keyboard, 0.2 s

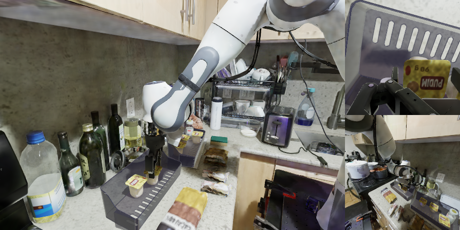R -66 429 611, -2 100 0, -21 -1 -98, 76. Camera 487, 0 31 95, 100 -1 0

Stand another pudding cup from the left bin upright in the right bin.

-
